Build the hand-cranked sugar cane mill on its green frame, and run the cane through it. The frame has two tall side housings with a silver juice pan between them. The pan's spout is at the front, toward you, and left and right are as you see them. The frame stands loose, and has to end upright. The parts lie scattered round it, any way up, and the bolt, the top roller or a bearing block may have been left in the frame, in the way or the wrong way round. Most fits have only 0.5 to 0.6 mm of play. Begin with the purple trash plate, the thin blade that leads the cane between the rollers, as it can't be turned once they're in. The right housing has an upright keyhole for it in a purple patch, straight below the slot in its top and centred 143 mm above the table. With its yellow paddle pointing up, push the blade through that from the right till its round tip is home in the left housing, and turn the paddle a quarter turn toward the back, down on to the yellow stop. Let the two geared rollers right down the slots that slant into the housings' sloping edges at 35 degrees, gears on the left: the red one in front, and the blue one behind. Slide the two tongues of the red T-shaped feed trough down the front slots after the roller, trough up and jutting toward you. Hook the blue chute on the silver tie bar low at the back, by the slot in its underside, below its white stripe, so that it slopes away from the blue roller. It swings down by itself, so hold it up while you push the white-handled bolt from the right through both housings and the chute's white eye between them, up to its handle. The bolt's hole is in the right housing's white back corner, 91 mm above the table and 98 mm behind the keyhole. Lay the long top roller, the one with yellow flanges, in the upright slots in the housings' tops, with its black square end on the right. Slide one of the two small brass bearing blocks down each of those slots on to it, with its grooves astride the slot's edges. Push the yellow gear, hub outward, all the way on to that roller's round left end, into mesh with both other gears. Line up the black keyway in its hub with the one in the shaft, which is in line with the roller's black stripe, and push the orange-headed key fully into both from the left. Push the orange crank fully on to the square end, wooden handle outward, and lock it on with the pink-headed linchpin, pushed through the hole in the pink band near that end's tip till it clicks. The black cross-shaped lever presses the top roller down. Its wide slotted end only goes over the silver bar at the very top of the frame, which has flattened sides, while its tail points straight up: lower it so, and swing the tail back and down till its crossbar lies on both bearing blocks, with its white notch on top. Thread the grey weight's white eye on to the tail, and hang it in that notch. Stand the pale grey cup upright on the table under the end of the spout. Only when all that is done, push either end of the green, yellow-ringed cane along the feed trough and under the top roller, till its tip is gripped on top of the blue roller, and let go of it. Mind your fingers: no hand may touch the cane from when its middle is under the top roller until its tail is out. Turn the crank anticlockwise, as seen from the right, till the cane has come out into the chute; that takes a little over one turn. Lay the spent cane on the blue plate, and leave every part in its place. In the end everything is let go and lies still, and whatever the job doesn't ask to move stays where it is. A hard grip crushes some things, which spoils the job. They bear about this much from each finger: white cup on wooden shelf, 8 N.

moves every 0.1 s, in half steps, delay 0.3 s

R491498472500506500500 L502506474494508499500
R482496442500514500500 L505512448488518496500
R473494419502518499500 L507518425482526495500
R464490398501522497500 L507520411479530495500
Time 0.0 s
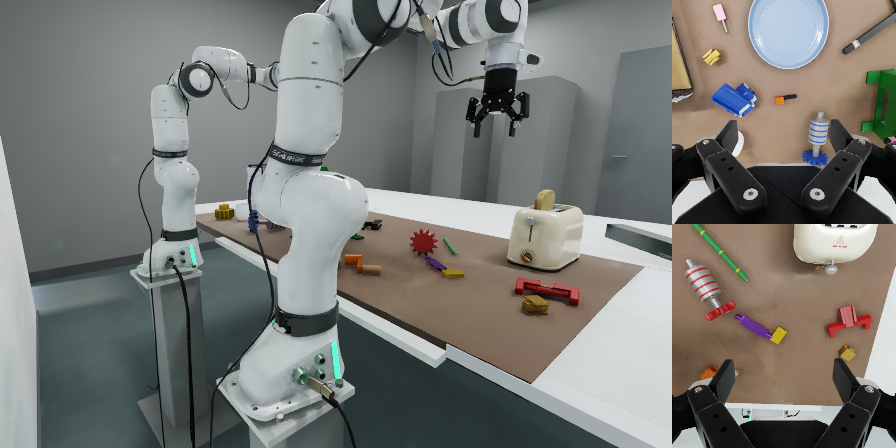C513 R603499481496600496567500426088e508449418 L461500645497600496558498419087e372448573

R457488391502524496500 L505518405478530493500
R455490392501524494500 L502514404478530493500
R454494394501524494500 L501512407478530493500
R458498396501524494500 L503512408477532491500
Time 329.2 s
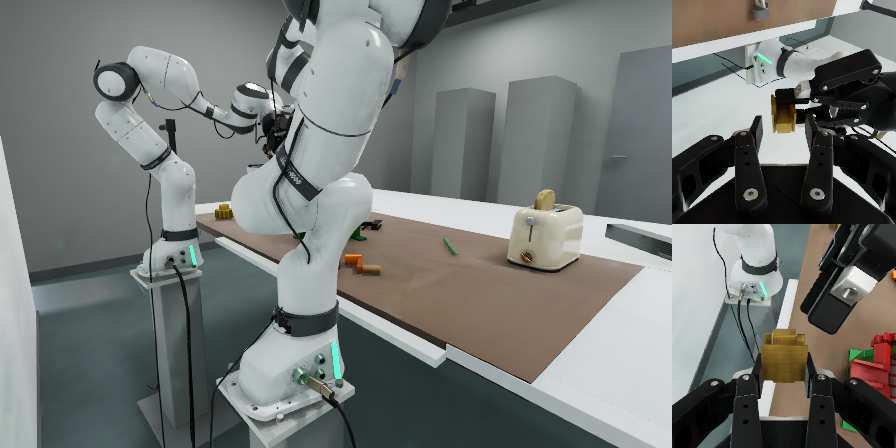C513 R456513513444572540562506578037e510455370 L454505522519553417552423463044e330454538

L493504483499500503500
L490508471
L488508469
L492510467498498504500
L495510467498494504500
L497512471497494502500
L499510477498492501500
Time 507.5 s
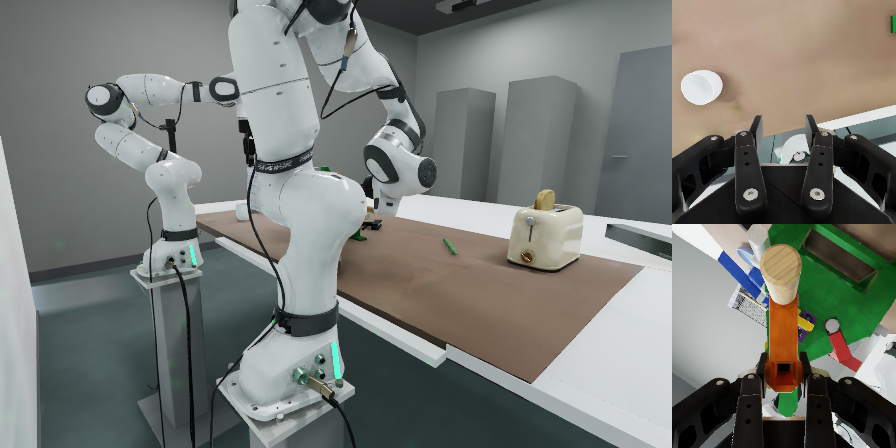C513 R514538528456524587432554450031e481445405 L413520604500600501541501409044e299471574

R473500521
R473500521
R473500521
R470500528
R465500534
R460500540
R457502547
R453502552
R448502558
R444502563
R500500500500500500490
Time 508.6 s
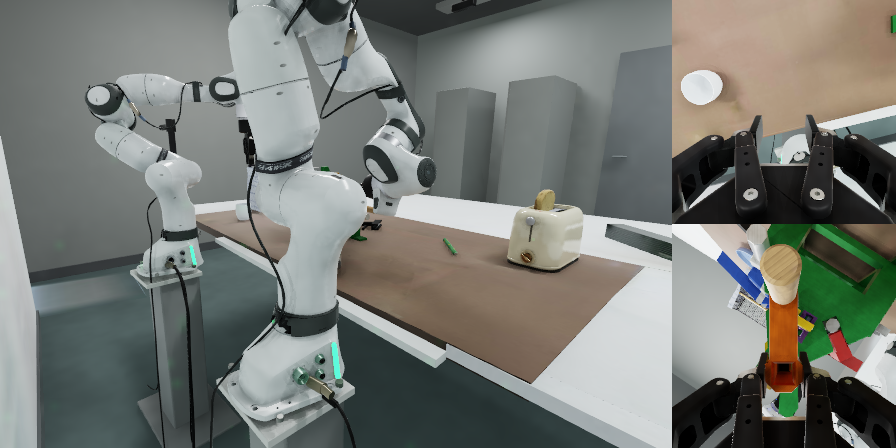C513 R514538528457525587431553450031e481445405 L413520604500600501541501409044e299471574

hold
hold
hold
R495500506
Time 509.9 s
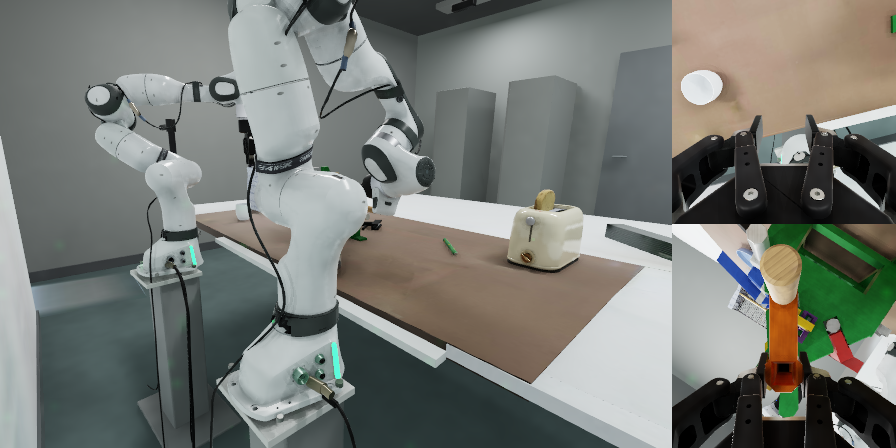C513 R514538528457525587431553451031e481445405 L413520604500600501541501409044e299471574

R461504549
R464506547
R465506544
R462506548
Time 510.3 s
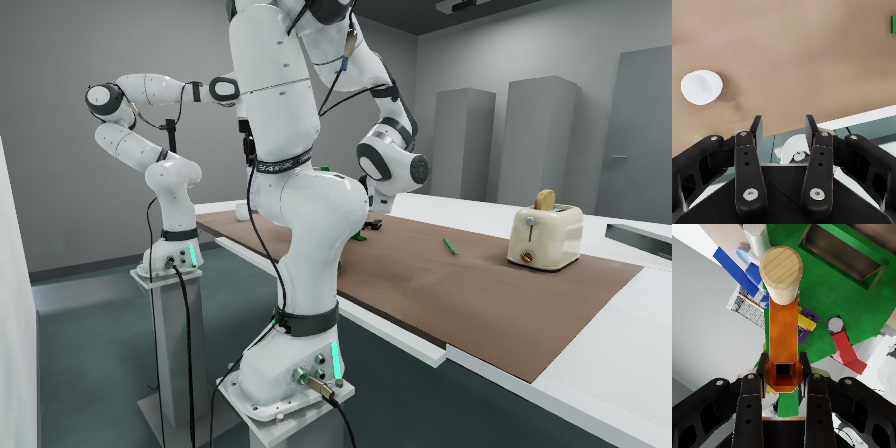C513 R511538531457526587432554450031e481445405 L413520604500600501541501409044e299471574

R461506549
R460504547501496504490
R459502543501496504490
R461502539502494503490
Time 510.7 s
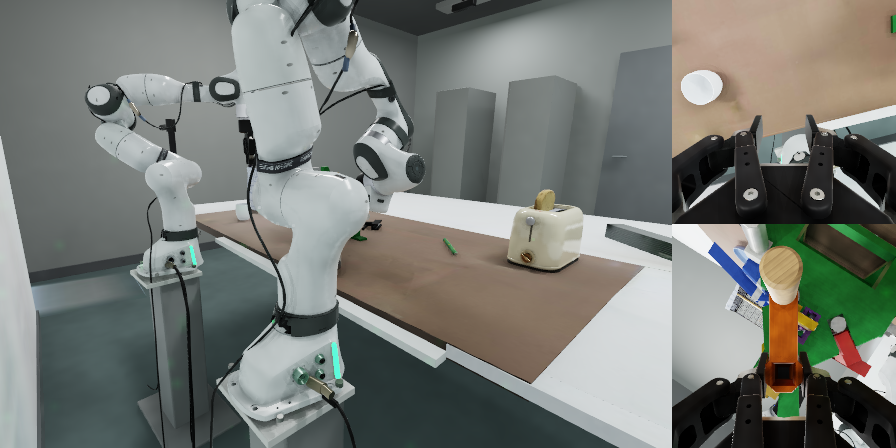C513 R509538534457526586432553450031e481445405 L413520604500600501541501409044e299471574

R460500537503494505490
R456498535503494505490
R453496537503494505490
R454496536503494505490
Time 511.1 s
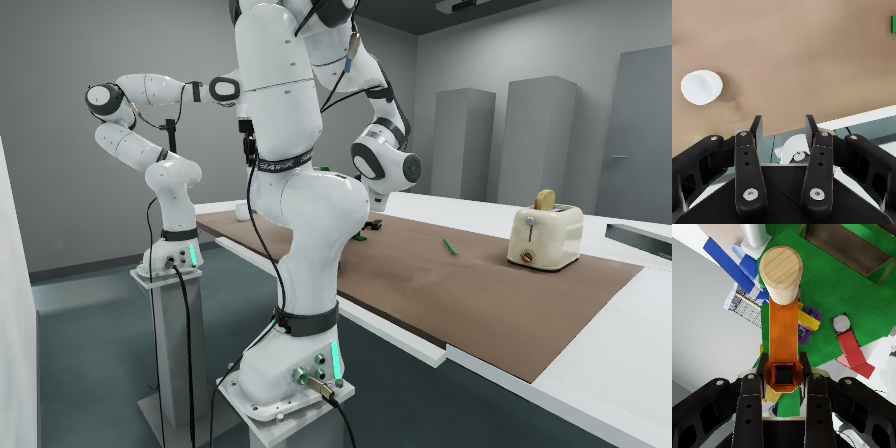C513 R507538536457526586432553449031e482445407 L413520604500600501541501409044e299471574

R456496535503494505490
R457496532503494505490
R458496531503494505490
R458496531503494505490
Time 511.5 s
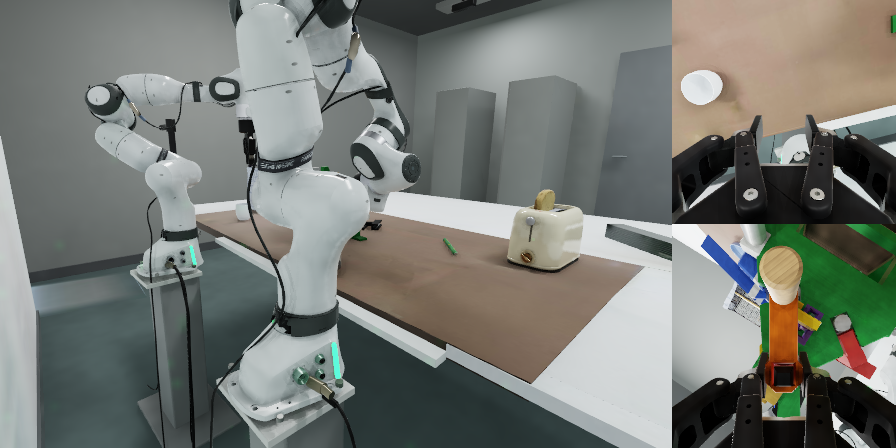C513 R507538537456526586432553449031e482445407 L413520604500600501541501409044e299471574

R458496531503494505490
R458496531503494505490
R458496531503494505490
R456498538503494505490
R453500544503494505490
R450500551503494505490
R451502553502494503490
R455502551502494503490
R455502551502494503490
R454504556502494503490
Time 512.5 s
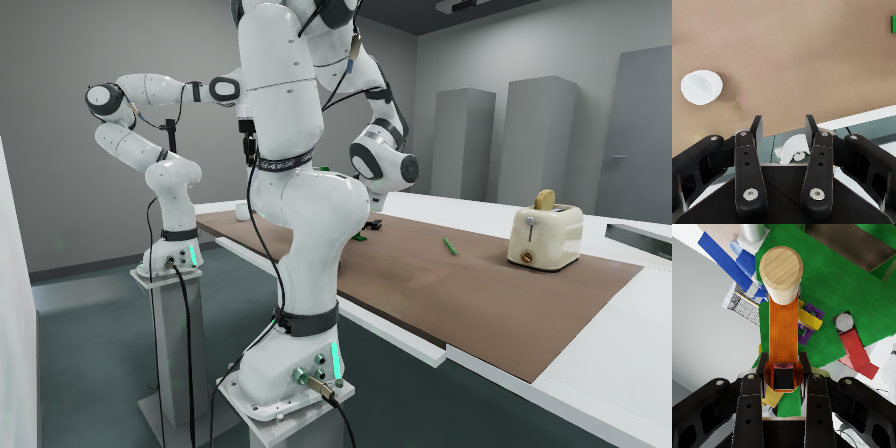C513 R506538538456526586432553449031e483445408 L413520604500600501541501409044e299471574

R451504560502494503490
R451504560502494503490
R451504560502494503490
R451504560502494503490
R451504560502494503490
R451504560502494503490
R451504560502494503490
R451504560502494503490
R451504560502494503490
R461504549497496509490
R467504540493496515490
R471504532488496518490
R475504527488496518490
R479504522489494515490
R480504521490494514490
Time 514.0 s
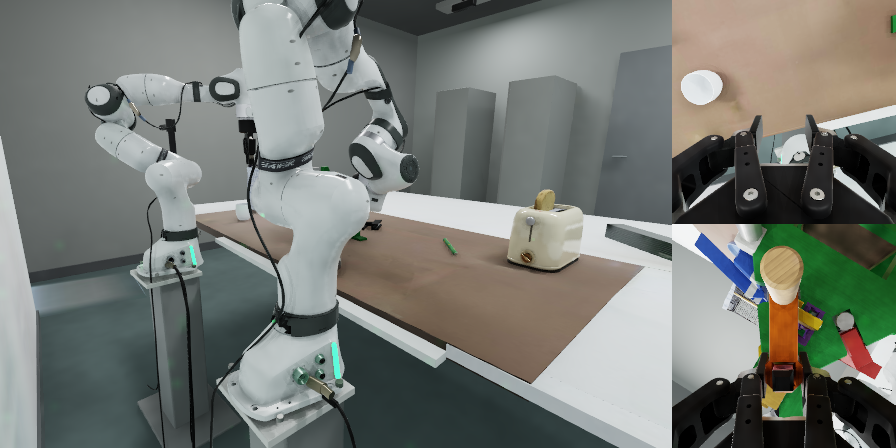C513 R506538539456526586430550449031e483445408 L413520604500600501541501409044e299471574

R484504516486496519490
R488506511483496524490
R492506506479496526490
R490506507475496534490
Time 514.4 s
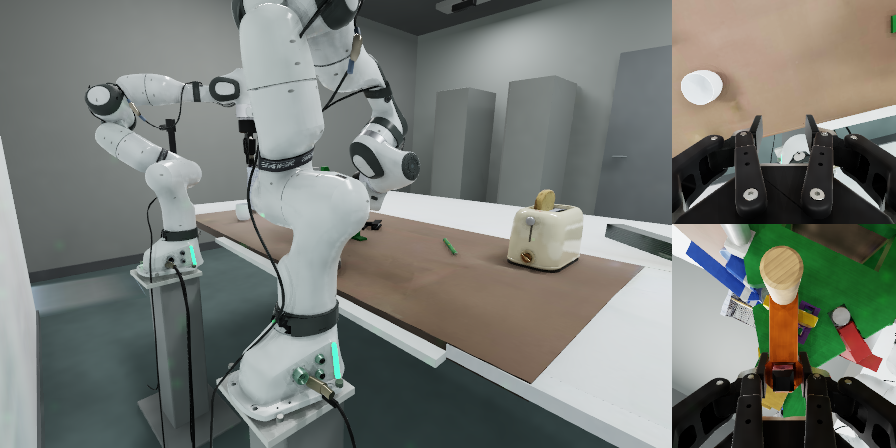C513 R505538538454528584427542446031e483445408 L413520604500600501541501409044e299471574

R490504507473496538490
R490504507471496542490
R490504507470496545490
R490504507478496535490
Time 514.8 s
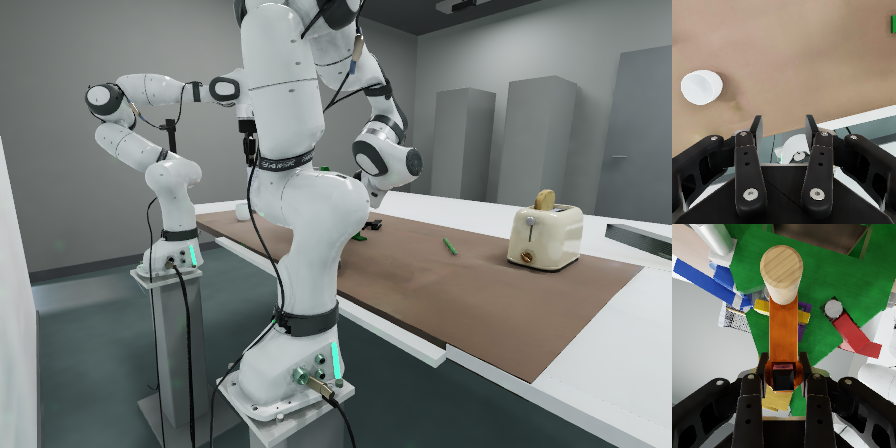C513 R505538538451531581422526443031e484445409 L413520604500600501541501409044e299471574

R490504507487496523490
R491504508495496513490
R491504508498496508490
R491504508500496507490
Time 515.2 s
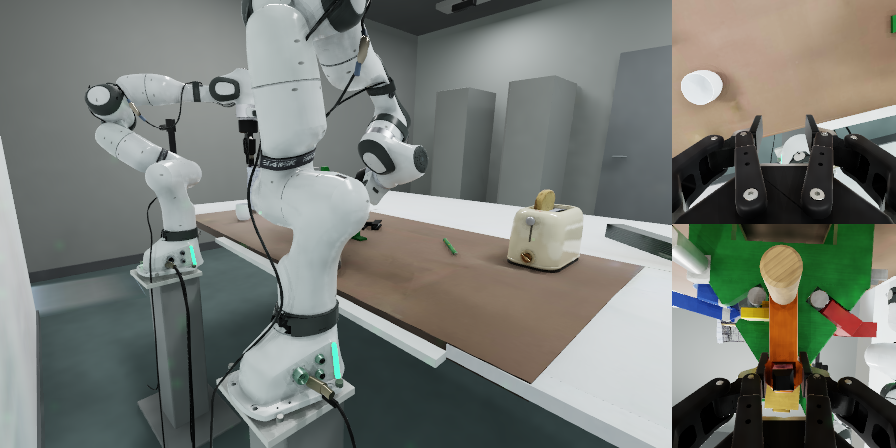C513 R505538538445533577420504441031e486445410 L413520604500600501541501409044e299471574

R491504508500496507490
R491504508500496507490
R491504508500496507490
R492504506499496503490
R493504505500498500490
R493504505500498500526
R493504505500498500526
R493504505500498500526
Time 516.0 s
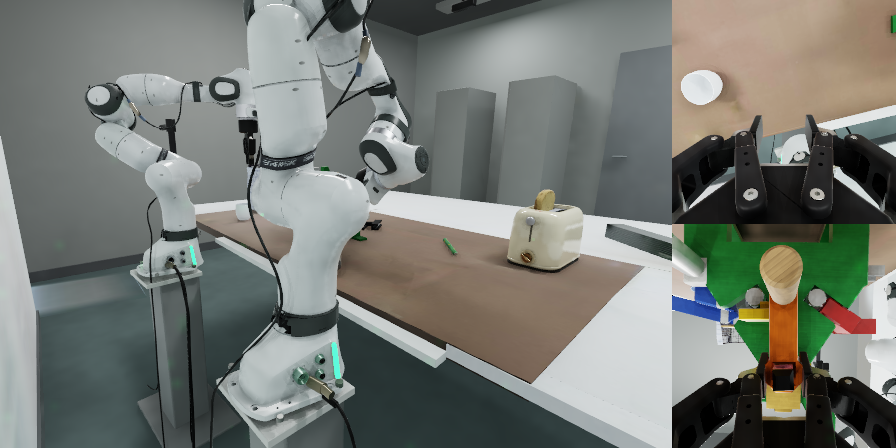C513 R505538538445533576419502441031e487445411 L413520604500600501541501409044e299471574

R493504505500498500519
R496506505500500500506
R498506504
R498506504
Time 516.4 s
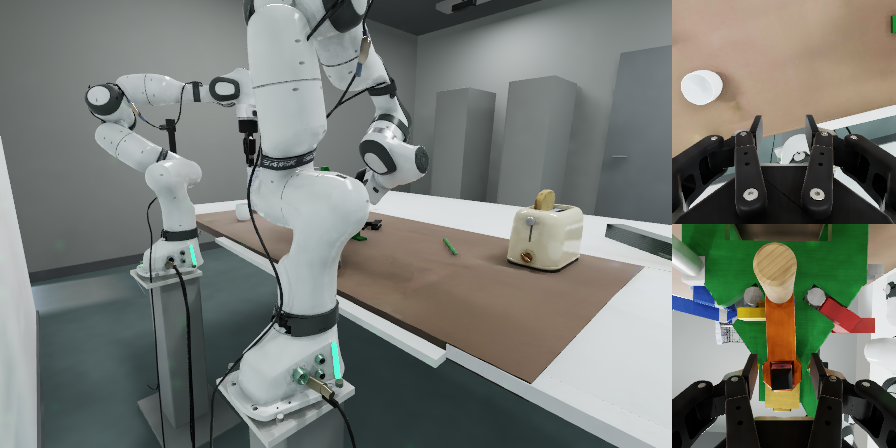C513 R505538538444532576420502440054e487445411 L413520604500600501541501409044e299471574

R502506503
R505506504
R505506504
R505504504
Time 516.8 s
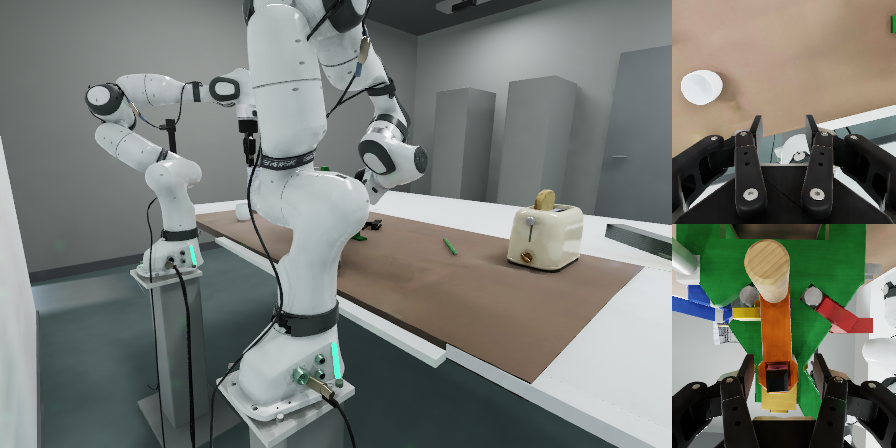C513 R504538538443532576420502440057e487445411 L413520604500600501541501409044e299471574

R502504503
R512498492 L516492523500496500495
R520492479 L534484547503494501495
R528486466 L552476569503492501495
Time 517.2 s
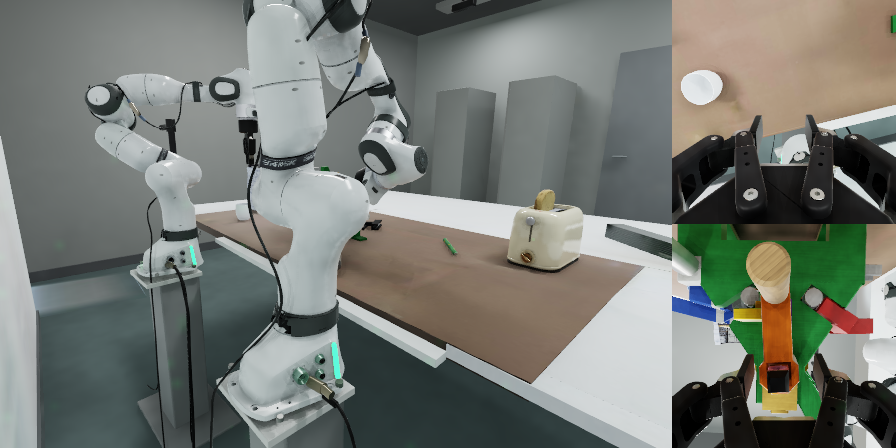C513 R504538538444533576420502440057e487445411 L413520604500600501541501409044e299471574

R527472447499498498500 L566478586505490504500
R522458429 L574482597507490507500
R515446417 L579486601508492509500
R495430411497496495500 L579494604511492509500
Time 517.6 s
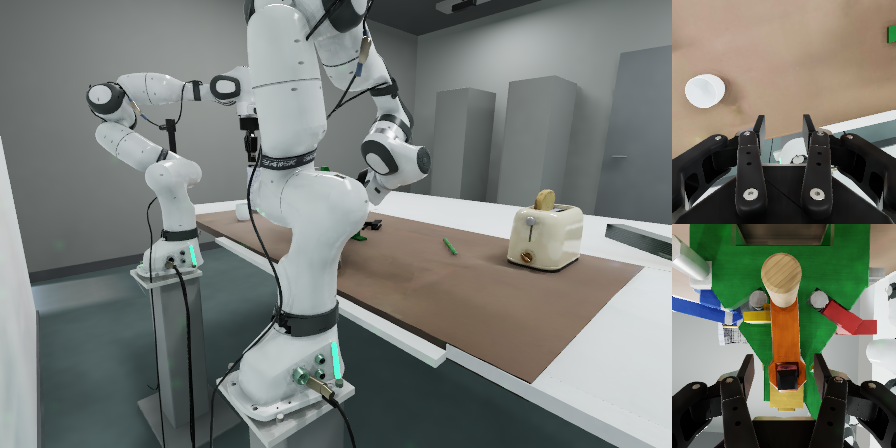C513 R507539537445533577419502441057e487445410 L415517608503600500544499410039e301469575

R475422408495496493500 L577500602511492509500
R461416408493494493500 L575506602511492509500
R461430422494496495500 L560508580511496509500
R463432421495496493500 L557516582511496509500
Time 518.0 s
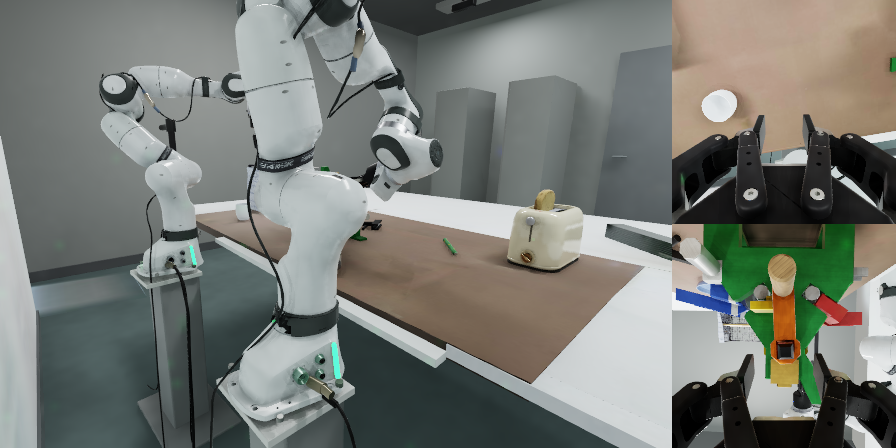C513 R511533529444534576420502440057e482445405 L423514619503600501549500413039e311461575

R463434418495496493500 L556524585511496509500
R463430414494496492500 L559530593512494506500
R469440427494498495500 L550528580510496508500
R467438423495498493500 L550534580511496509500
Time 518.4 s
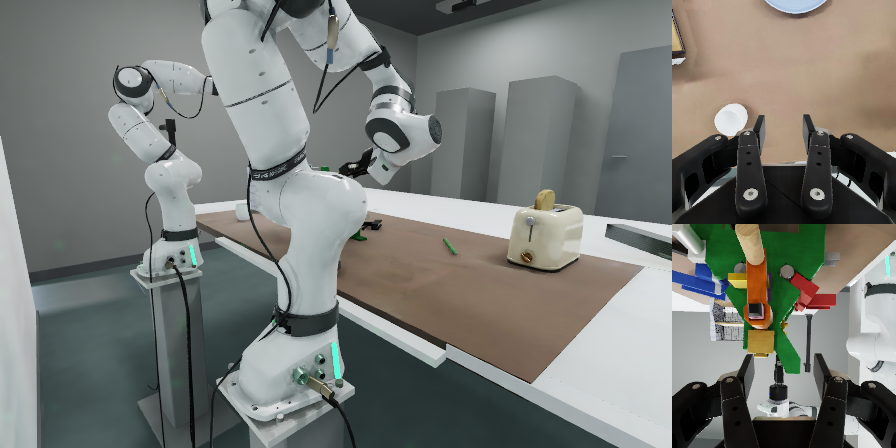C513 R507524521443538573422504438057e470447394 L430515629501600503553502415039e321455576

R466438419494496492500 L551538581511494509500
R466432412494496492500 L556544588510494508500
R472444424495496493500 L548538574508496509500
R476442422494496492500 L548544574507496507500
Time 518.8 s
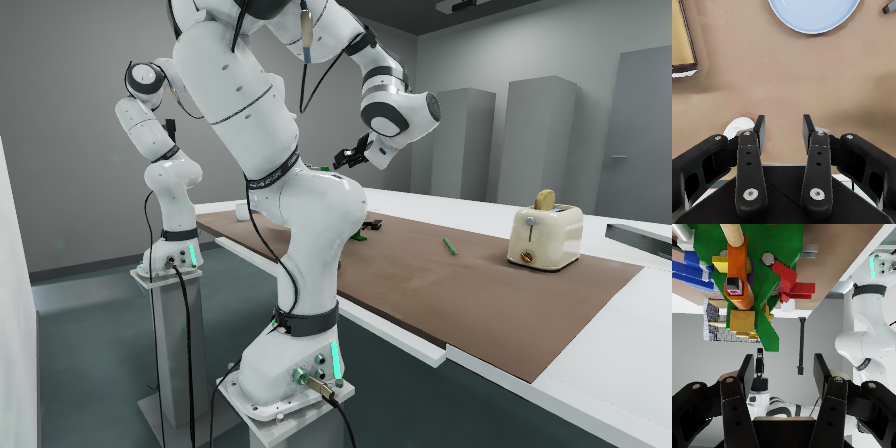C513 R504516513444542571423505436057e460451386 L435518639500600506557505418039e330452577

R478444415493494490500 L551548571505494507500
R480438407490494490500 L556556578503494505500
R485448425493496490500 L546544563503496505500
R496448423491494487500 L546548568503496505500
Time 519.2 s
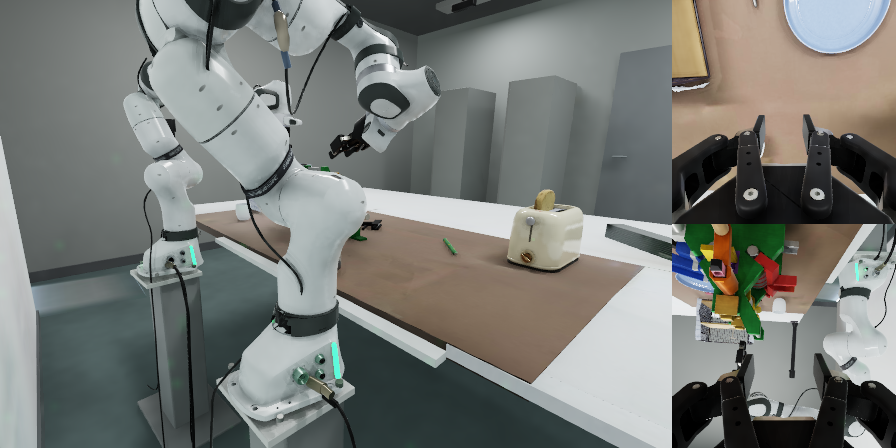C513 R501508505444546569425506434057e453456379 L439523647498600509560508420039e339449578

R507454418488492482500 L549552568503494505500
R516450407484488480500 L552560579503494505500
R530454406482488478500 L552568586502494506500
R540460410481488476500 L551572591503494508500
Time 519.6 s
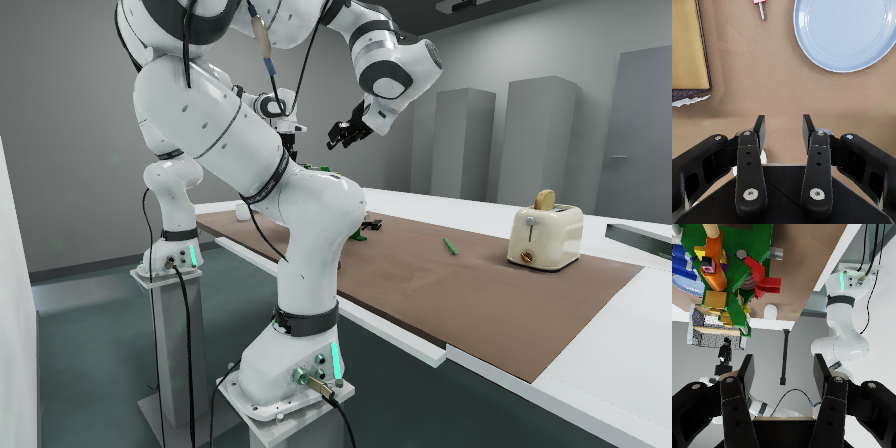C513 R500502494445554564428508431057e447461374 L444530656498600508563508423039e351448578

R546468415480486475500 L550574594505492507500
R555480421480486475500 L548576598506492508500
R562490428480484475500 L545578600505492507500
R570498432480482475500 L542578600503492505500
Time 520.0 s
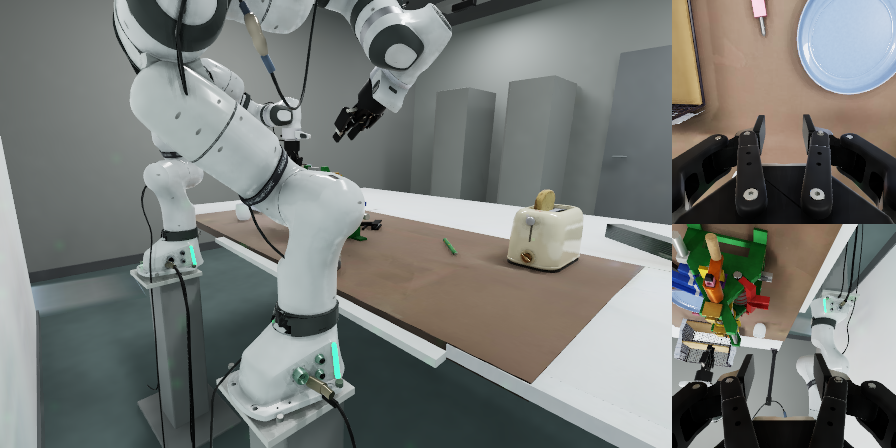C513 R505497482449566555433510426057e446462374 L449539664499600504566503425039e367448577

R578506437481480476500 L542580600502492503500
R585510439480480478500 L542582597501492502500
R587512443480480478500 L542580593500492500500
R588514444480480478500 L536586577501494502500
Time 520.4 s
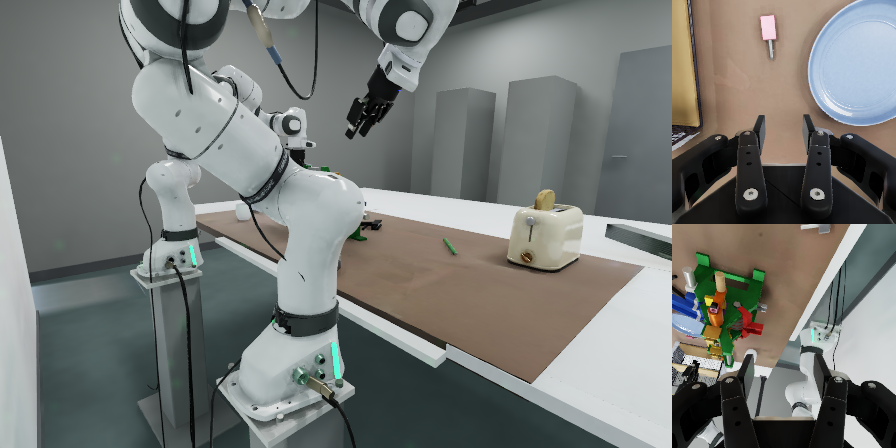C513 R513497472457578545439512421057e447461375 L454548674500600502571502429039e387454578

R589516446479480476500 L531590559501496502500
R590518448480480478500 L526592545
R593520451480482475500 L523568533
R596524453482482474500 L518544526
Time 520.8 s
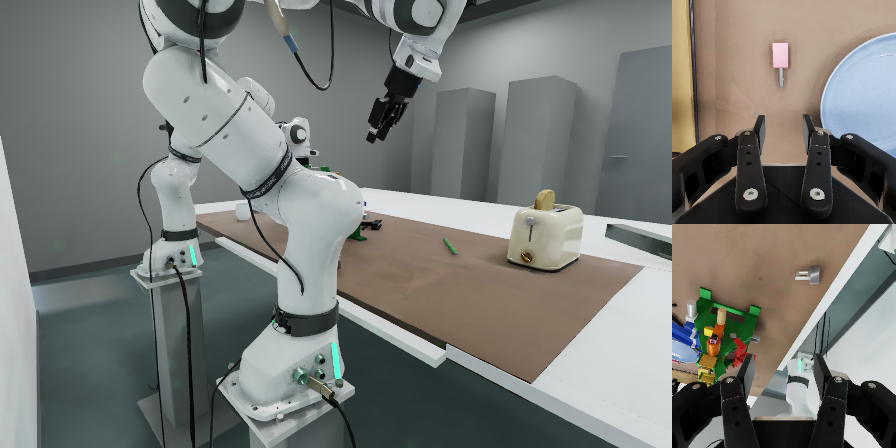C513 R524499466464586535447511416057e451457378 L457557684501600500574499433039e398461583

R599526454482482474500 L515524521
R571518466488488482500 L514514520
R571518466486488483500 L510512518
R577520464484486480500 L506512513
